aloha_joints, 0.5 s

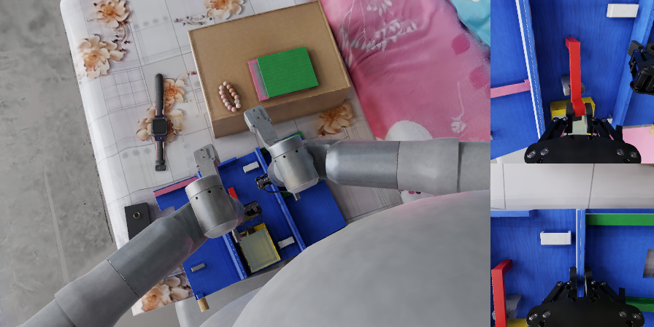R joints 37 26 -85 -82 110 26 -58, 339 -79 29, 17 4 -99, 10 -99 -2, 9. L joints -29 25 74 -93 -122 19 67, 268 8 68, 1 -21 -98, 10 -97 21, 14. Camera 130 51 1026, 25 -8 -96, -31 -95 0
[-0.501, 0.443, 1.299, -1.625, -2.137, 0.329, 1.168, 0.21, 0.652, 0.448, -1.477, -1.431, 1.915, 0.459, -1.014, 0.13]

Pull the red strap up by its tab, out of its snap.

[-0.649, 0.401, 1.248, -1.501, -2.412, 0.489, 1.266, 0.11, 0.653, 0.447, -1.476, -1.426, 1.913, 0.457, -1.016, 0.00]
